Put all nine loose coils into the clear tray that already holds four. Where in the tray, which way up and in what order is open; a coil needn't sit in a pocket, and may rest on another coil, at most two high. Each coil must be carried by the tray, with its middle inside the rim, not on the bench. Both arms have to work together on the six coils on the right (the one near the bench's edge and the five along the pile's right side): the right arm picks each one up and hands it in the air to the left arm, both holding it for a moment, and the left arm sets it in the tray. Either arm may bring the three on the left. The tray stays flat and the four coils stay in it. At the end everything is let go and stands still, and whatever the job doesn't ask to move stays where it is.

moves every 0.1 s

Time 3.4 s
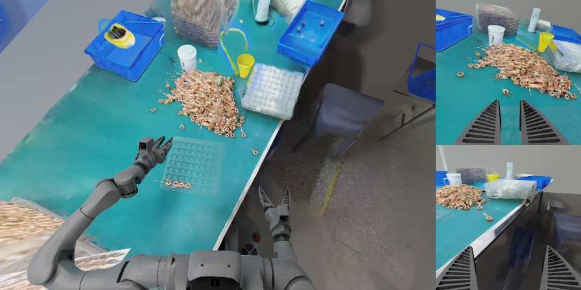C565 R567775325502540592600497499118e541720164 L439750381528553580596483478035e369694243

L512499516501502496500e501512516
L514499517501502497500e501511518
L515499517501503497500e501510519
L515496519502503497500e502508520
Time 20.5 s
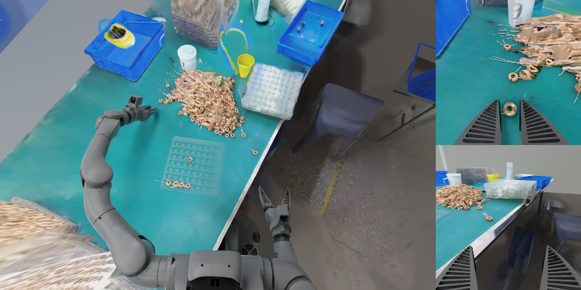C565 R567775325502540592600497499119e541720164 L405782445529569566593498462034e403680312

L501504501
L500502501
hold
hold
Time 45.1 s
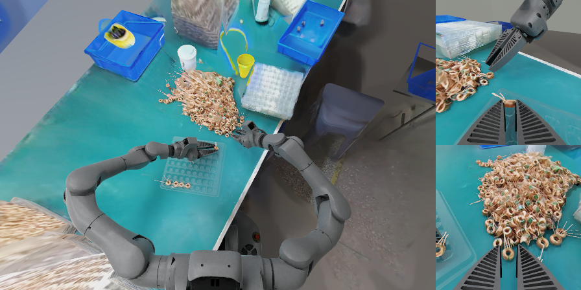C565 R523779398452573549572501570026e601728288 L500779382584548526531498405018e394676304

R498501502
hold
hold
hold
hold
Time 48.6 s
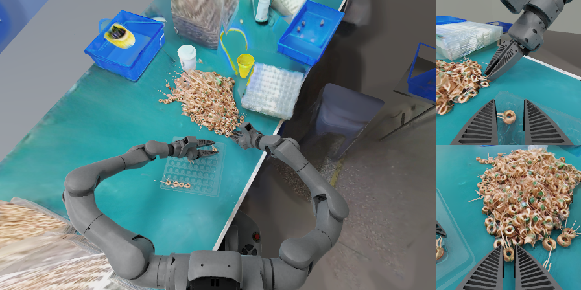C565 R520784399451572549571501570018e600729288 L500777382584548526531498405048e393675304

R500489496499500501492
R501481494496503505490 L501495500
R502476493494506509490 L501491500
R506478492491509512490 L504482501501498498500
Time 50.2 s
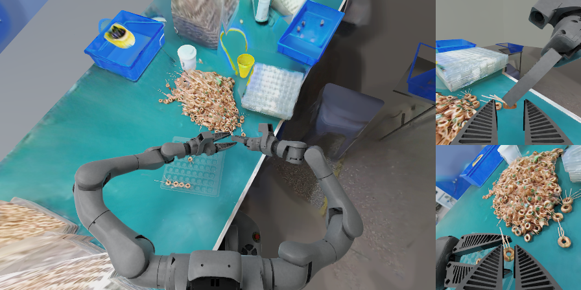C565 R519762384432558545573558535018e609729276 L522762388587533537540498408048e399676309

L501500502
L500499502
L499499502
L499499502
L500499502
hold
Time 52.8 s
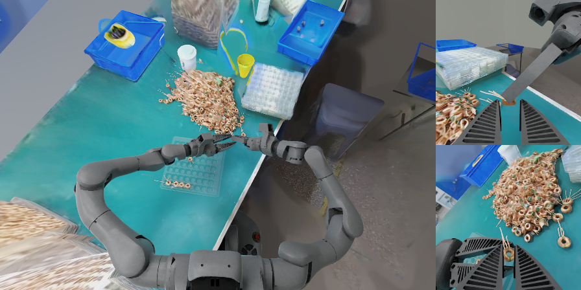C565 R519762384432558545573558535018e609729276 L522764388587532538540498409030e400678310

L499500500500500500484
L500500500500500500484
L500500500500500500487
L500500500500500500488
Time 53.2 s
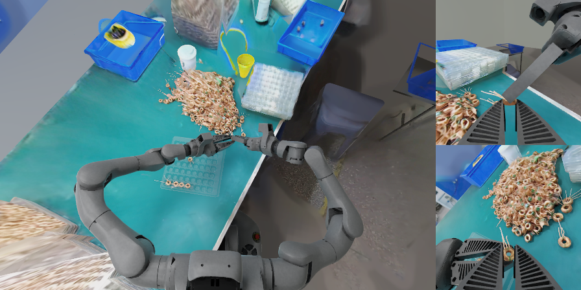C565 R519762384432558545573558535018e609729276 L521764388587532538541498409019e400678309

L500500500500500500492
L500500500500500500492
L500500500500500500492
hold
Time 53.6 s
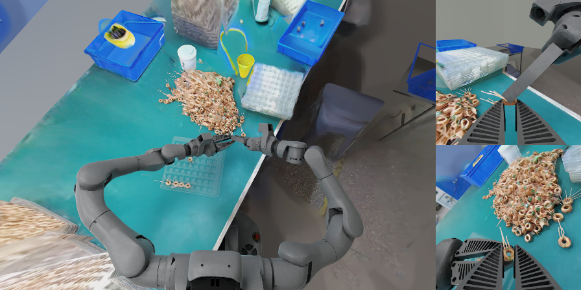C565 R519762384432558545573558535018e609729276 L521764388587532538541498409019e400678309

R500500500500500500519
R500500500500500500519
R500500500500500500515
hold
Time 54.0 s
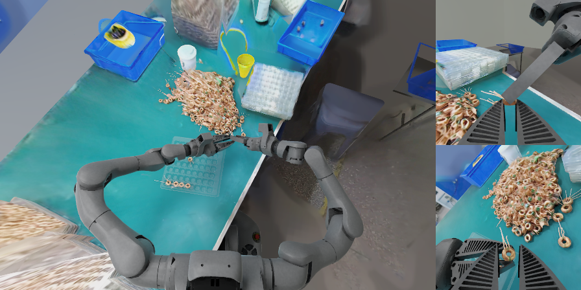C565 R519762384432558545573558535034e609729276 L521764388587532538541498409019e400678309

hold
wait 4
R503497502501500499500 L496500497
R506493504501499498500 L492500495
R513493508504498494500 L483501488500503501490
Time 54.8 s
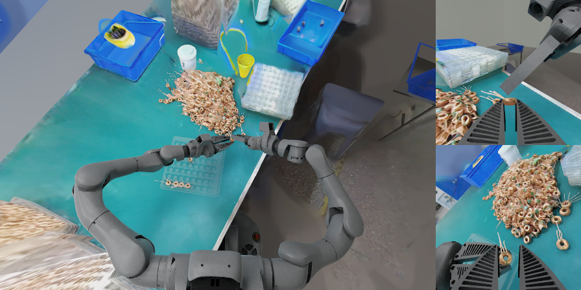C565 R521761385433559546574556537034e610728277 L519764386587533537540498408019e398677308

R519497511506497490500 L477501482499505503490
R519505512508495486500 L471502477499508505490
R520510514509494483500 L468504472498510507490
R515516513510494481500 L467507473498511507490
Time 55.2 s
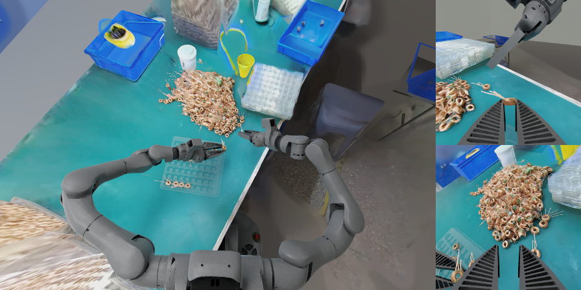C565 R532764392445566551582534546034e609725280 L509767374588540524527498404019e391674302

R512519512511493481500 L469509473498511507490
R506523509509493483500 L473514478499509506490
R504524508508494485500 L478516482499507505490
R501524506506495489500e500500500 L486517488499504503490
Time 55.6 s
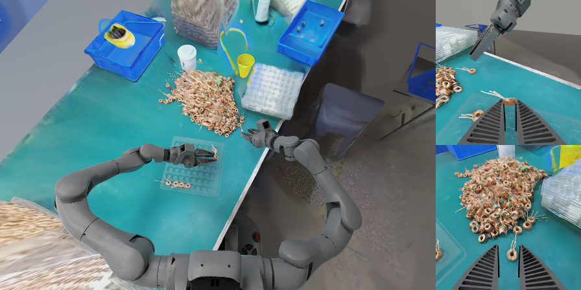C565 R537772397457571555584509554034e608726281 L500773365587547513515498401019e389673299

R498522506505496492500e500501500 L491515493
R500514507503498496500 L495513496
R496510503 L497511498
R497507501 L499506500
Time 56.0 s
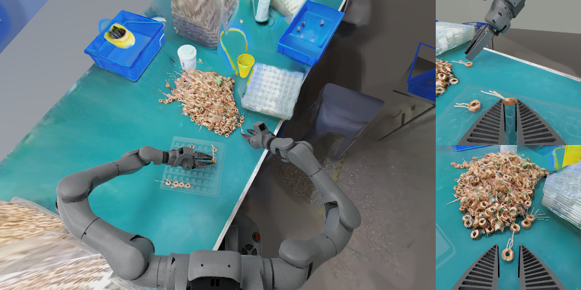C565 R537779399460572557582501557034e608727281 L498778363587548511514498401019e389675299

R497505499 L500502501
R498504498
R498504498 L500499502
R499504498
R499504498
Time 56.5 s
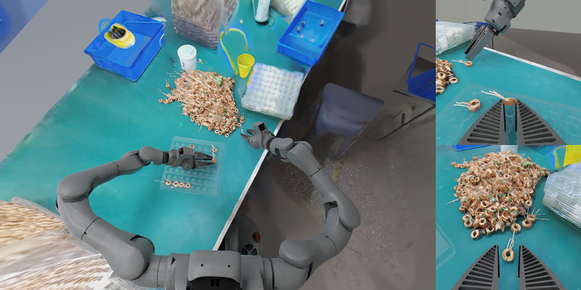C565 R537779399460572557582501557034e608727281 L498778363587548511514498401019e389675300

R499502499
hold
hold
hold
hold
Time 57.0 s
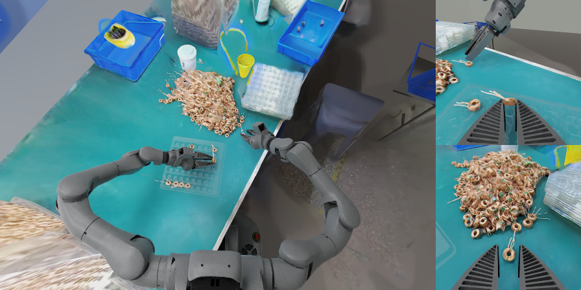C565 R537780399460572557582501557034e607727281 L498778363587548511514498401018e389675300

R500502500 L500500500500501500520
R499504501 L500500500500501500520
R498504501 L500500499500501500515
R498504501
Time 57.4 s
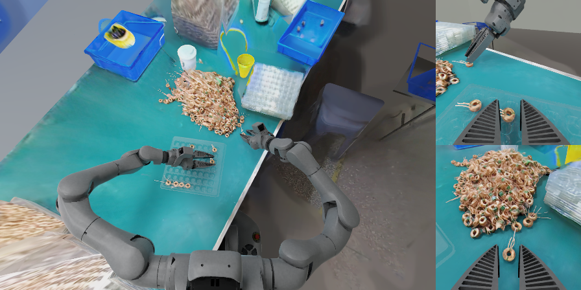C565 R536781400460572557582501557034e607727281 L497778364587548511514498401036e389675300

R499504501
R498505501 L500499499
R498505501
R498505501 L500498500
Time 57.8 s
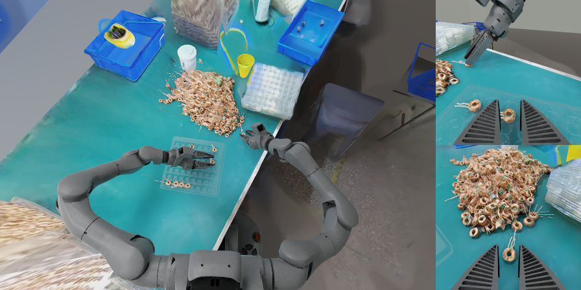C565 R536783400460572557582501557034e607728281 L497778364587548511513498401036e389675300

R499504501 L500497500
R498504501 L500497500
R498505501
R498505501 L499499500
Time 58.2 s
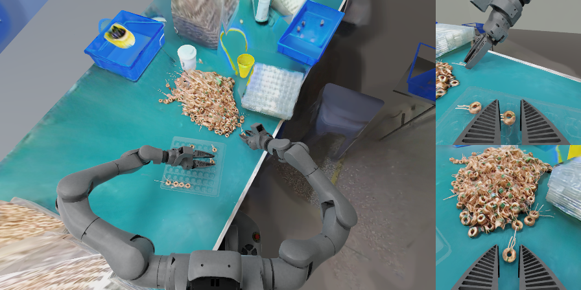C565 R536784401460572557582501557034e606729281 L498777364587548511513499401036e389675299

R499503500
hold
hold
hold
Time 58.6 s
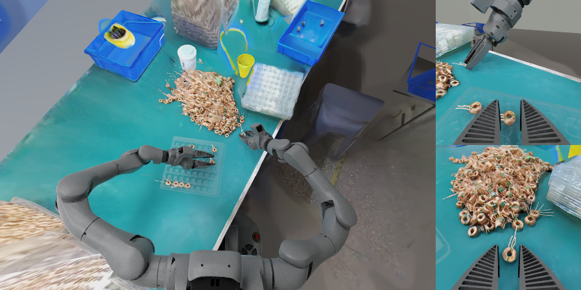C565 R535785401460572556582501557034e606729281 L498777364587548511513499401036e389675299

hold
hold
R500500500500500500492 L500500500500499500513
R500500500500500500492 L500500500500499500513
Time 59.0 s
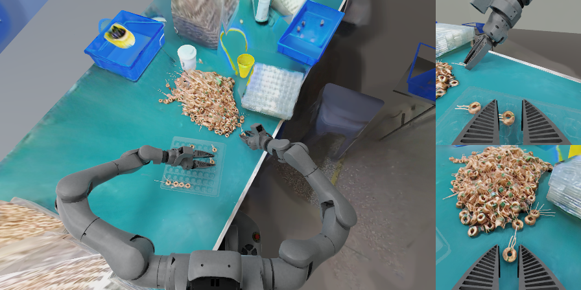C565 R535785401460572556582501557029e606729281 L498777363587548511513498401044e388675299

R500500500500500500484 L500501501500500500508
R500500500500500500484
R500500500500500500487
R500500500500500500488 L501498500
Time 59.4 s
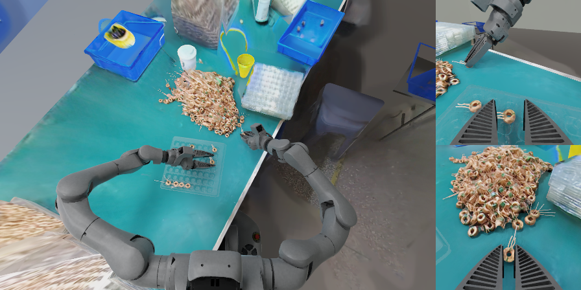C565 R535785401460572556582501557018e606729281 L497777364587548511513498401048e389675299

R500500500500500500492
R500500500500500500492
R500500500500500500492
hold
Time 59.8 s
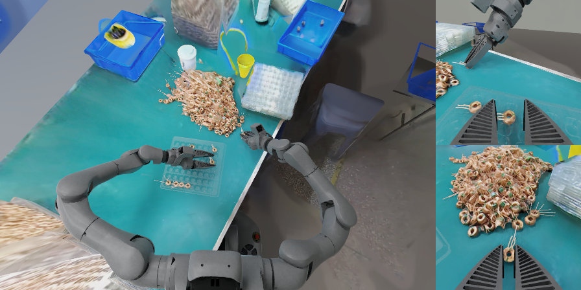C565 R535785401460572556582501557018e606729281 L498777364587548511513498401048e389675299

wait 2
R500492498 L500494500
R499484497 L500487501500499500500
R498471494496503507490 L503475510501494498500
R496463490492505514490 L506467518501490495500
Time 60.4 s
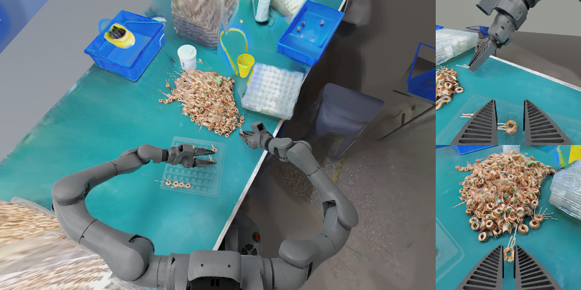C565 R532777398455571554583510555018e607728282 L499769366588545515518498402048e387673297

R496466487489506518490 L515468530502485492500
R493473483487507521490 L522473538503482491500
R491481481487507520490 L528487533503486492500
R489486482488507518490 L532497528502491494500
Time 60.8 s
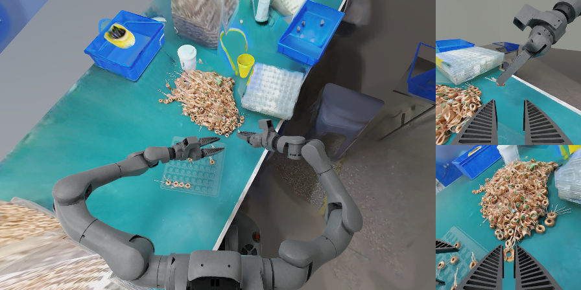C565 R526765390439563547579543544018e609727280 L508758381587533536538499408048e388673298

R487490484490506515490 L531507521500496497500
R487493485492505512490 L529511516
R489496488496502507490 L523511512
R491499492 L519510509
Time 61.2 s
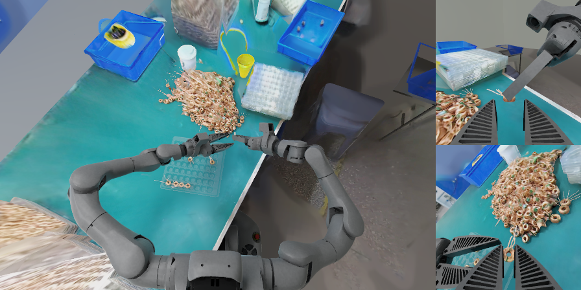C565 R520763384432558545573557536018e610728276 L518761387587532537540498408048e396676307

R495498496 L513508507
R498497499 L509506505
R500497501 L504504503
R501497501 L501502502
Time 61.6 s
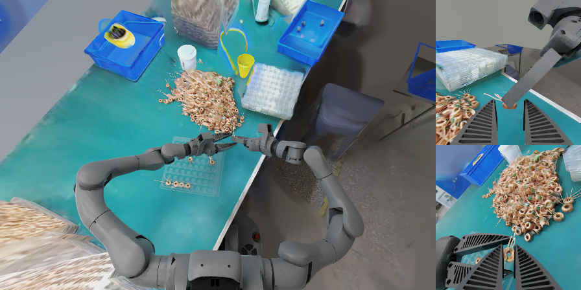C565 R519763384432558545573558536018e610729275 L522763388587532537540498408048e400677310

R501497501 L499501502
R500497501 L499500502
L499500502
hold
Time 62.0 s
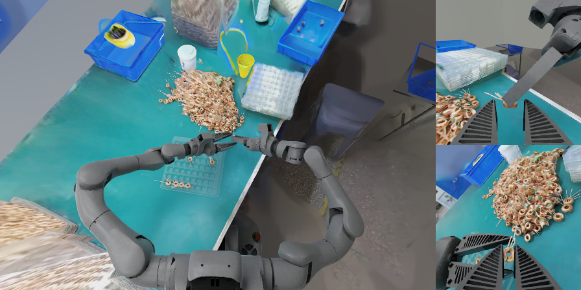C565 R519763384432558545573558536018e610729275 L522763388587532537540498408048e400677310

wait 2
L499502500500500500492
L499504500500500500492
L500503499500500500484
L500502498500500501484
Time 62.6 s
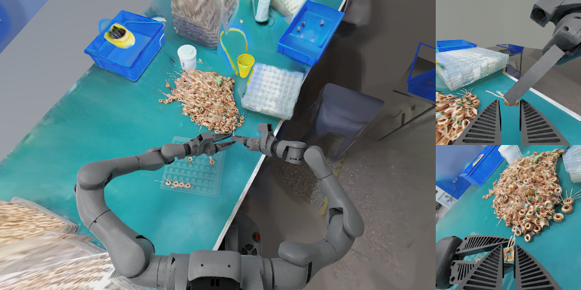C565 R519763384432558545573558536018e610729275 L521763389587532538540498409030e400678310

L500501498500500501484
L500502498500500501484
L499503500500500500486
L498503500500500500488
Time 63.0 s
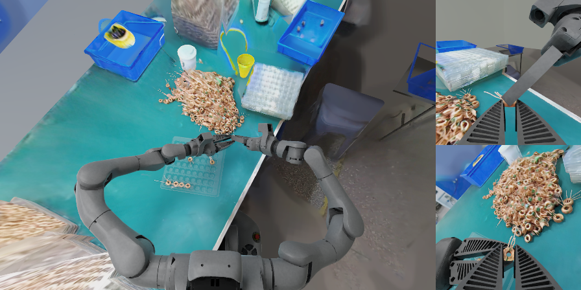C565 R519762384432558545573558536018e610729276 L522763388587532538540498409019e400677310

L498502500500500501492
L498502500500500501492
L498503500500500501492
L498503500
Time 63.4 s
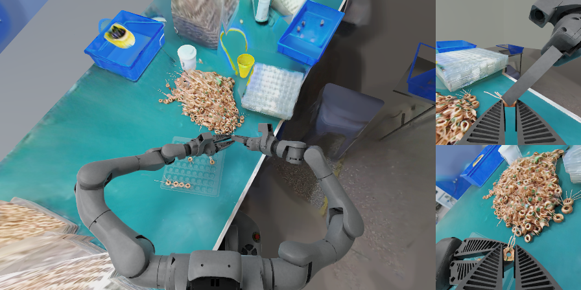C565 R519762384432558545573558536018e610729276 L522763388587532538540498408019e400677310

L498502500
L498502500
L498503500
L499503500
R500501500500500500514 L499502500
R500501500500500500511 L498502500
R500501499500500500509 L498503500
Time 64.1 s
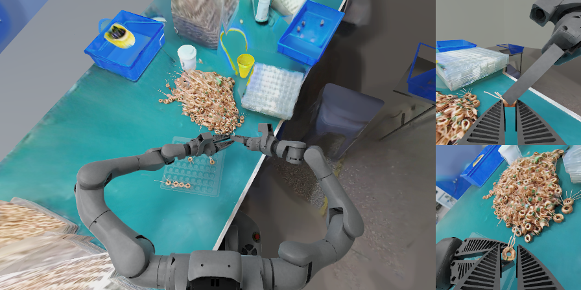C565 R519762384432558545573558536027e610729276 L521763389587532538541498409019e400677310

L500501499
hold
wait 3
R504495504 L494500496
R508491507500501499500 L487501494
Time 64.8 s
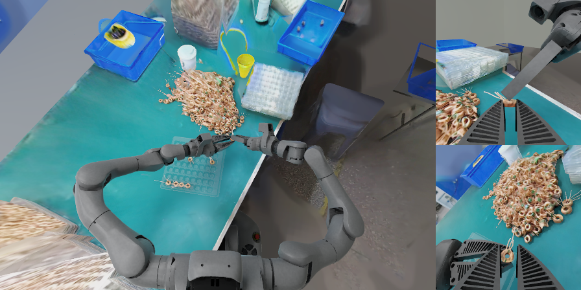C565 R520761385432558546573558536027e610728276 L520764388587533538540499409019e398677308

R515492520503504494500 L473501488499503502490
R520497531506506488500 L463501481498506504490
R518505538508509483500 L454504480498507507490
R515509542510511480500 L451507480497509509490
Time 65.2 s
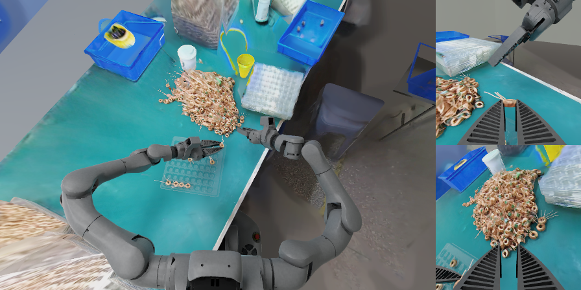C565 R530763398451565557587539531027e607727281 L505768379587541528532498405019e391674302

R508513539511510480500 L457511484497508508490
R505515537512510480500 L463514489499506506490
R503520534510509482500 L475518492499504503490
R499521531509508485500 L485518496
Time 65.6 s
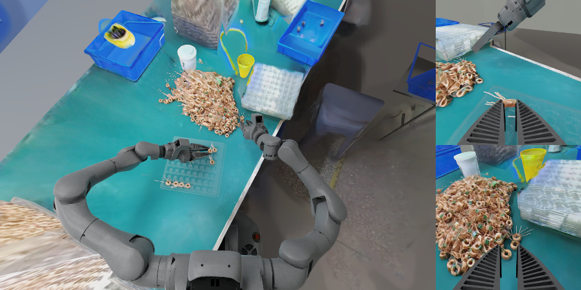C565 R535770411476567571597511522027e599732287 L492774375585548521525498403019e388673298

R499521527506505491500 L494515496
R497521521503503495500 L498512496
R499517514 L501505498
R496512507
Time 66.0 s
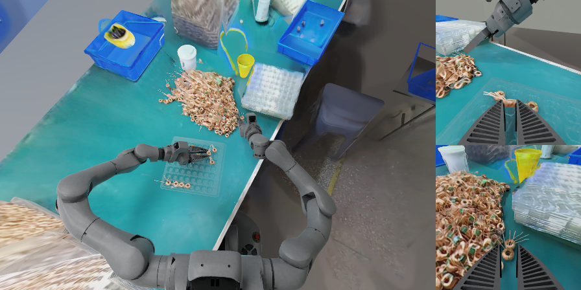C565 R536778421487564576599500516027e592736290 L491779374585548520524498403019e388676299

R498506503
R499503501
hold
hold
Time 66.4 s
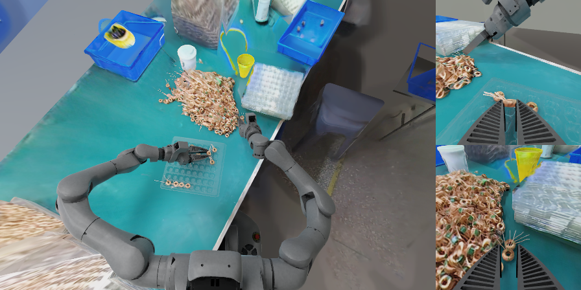C565 R536779421487564576599500516027e591736290 L491779374585548520524498403019e388676299

hold
hold
hold
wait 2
R499502501 L500500500500500501520
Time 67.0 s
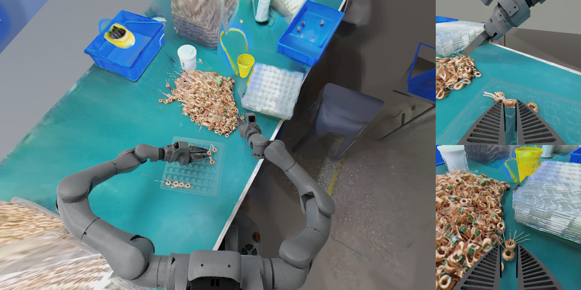C565 R536780421487564575599500516027e591736290 L491778374586548520524498403020e388676299

R499503501 L500500500500500501520
R499504502 L499501500500500501515
R500503501 L499502500
R500503501 L499501500
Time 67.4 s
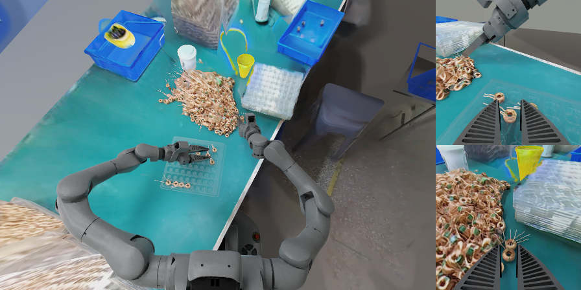C565 R536781422487564576599500516027e591736290 L491778374585548520524498403036e388675299

R499504501 L499499500
R499505501 L499498500
R499504501
R500504501 L500499499
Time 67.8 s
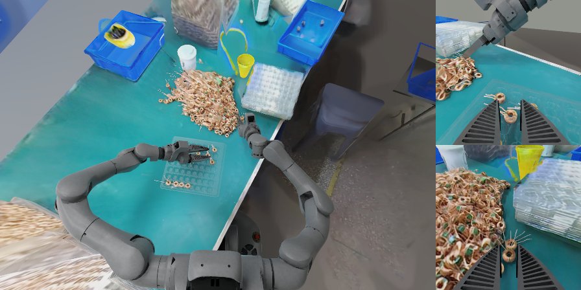C565 R535782423487564576599500516027e590737291 L491777374585548520524499403036e388675299

R499505501 L500498499
R499505501 L500497499
R499504500
R500504500 L500498500
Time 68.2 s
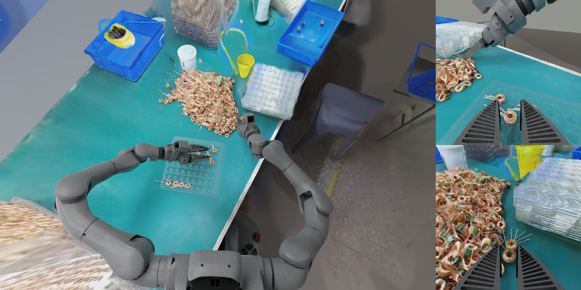C565 R535783423487564576599500516027e590737291 L491777374585548520524499403036e388674298

R499505501
R499506501 L500498499
R499504500 L500498499
R500502499
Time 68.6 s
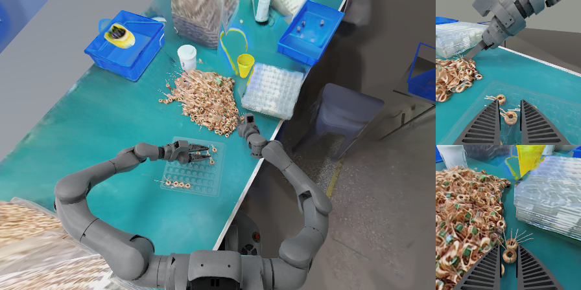C565 R535784424487564576599500516027e589737291 L491776374585548521524499403036e388674298

R500502499
R500502499
R500502499
hold
hold
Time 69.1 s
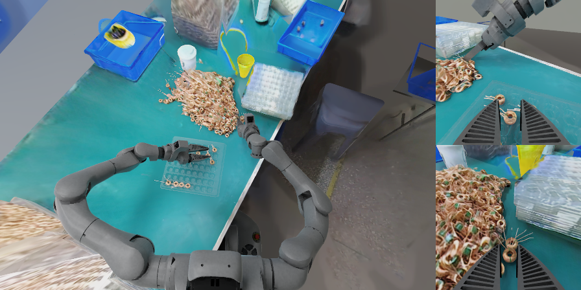C565 R535785424487564576599500516027e589737291 L491776374585549520524499403036e388674298

hold
hold
R500500500499500500492 L500500500500500500513
R500500500500500500492 L500500500500500500513
R500500500500500500485 L500500500500500500508
